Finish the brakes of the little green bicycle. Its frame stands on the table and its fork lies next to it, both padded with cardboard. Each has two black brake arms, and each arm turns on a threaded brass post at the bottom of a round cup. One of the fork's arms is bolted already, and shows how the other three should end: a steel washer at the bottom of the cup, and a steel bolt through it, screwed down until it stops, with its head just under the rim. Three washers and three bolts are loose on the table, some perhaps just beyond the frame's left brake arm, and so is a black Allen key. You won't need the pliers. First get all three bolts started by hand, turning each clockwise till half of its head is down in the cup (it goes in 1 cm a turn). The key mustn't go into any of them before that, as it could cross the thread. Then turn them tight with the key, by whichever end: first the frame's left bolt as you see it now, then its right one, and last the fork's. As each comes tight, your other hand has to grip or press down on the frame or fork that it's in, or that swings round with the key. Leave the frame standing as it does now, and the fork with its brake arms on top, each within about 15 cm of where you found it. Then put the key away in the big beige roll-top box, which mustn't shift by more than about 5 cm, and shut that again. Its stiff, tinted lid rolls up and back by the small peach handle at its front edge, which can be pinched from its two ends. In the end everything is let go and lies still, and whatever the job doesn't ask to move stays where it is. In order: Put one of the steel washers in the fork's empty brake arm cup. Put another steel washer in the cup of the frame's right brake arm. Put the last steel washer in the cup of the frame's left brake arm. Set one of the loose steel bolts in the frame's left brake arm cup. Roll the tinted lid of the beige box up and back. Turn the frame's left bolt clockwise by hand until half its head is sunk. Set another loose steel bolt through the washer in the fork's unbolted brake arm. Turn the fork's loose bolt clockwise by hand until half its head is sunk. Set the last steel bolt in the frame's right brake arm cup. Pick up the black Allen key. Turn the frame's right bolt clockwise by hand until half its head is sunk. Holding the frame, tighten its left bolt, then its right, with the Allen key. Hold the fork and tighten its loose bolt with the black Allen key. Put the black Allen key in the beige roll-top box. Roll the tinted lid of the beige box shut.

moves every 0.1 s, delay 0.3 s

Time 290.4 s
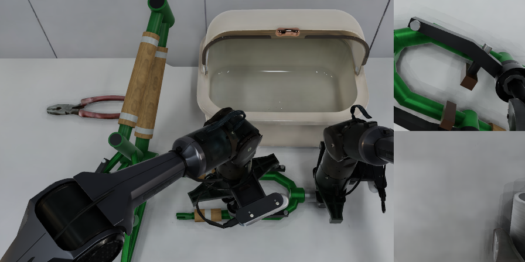C557 R552711343500600499496499400025 L506689336503600503408504461010

R499500502501495501490
R499500502501495501490
R499500501501497500490 L499500499499493500490
R500501500500500500490 L499500499499485500490
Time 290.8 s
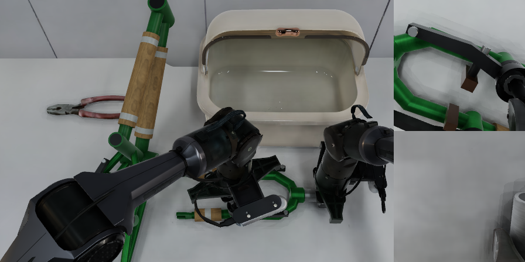C557 R552711343500600499496499400024 L506689336503600503407504464010

R500500500 L499495499499486500490
L499490499500491500490
R500500500 L499486499500496500490
L500481499
L499482499
L499484499
